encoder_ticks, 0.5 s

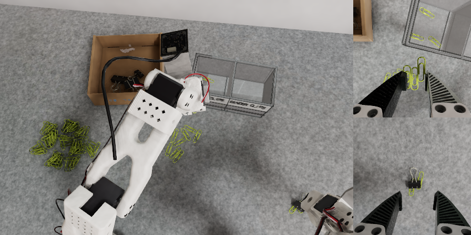R joints 39 -31 44 64 -78, 115 -235 73, 19 -15 -97, -57 -82 2, 36. L joints 19 33 -46 82 -51, 273 -22 108, 31 -15 -94, 15 -97 21, 21. Camera 113 -19 497, 31 6 -95, 10 -99 -3
2497,1695,2549,2772,1155,36,2264,2428,1523,2980,1462,21

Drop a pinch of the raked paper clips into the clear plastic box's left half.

2497,1695,2549,2772,1155,36,2246,2521,1539,2646,1334,16
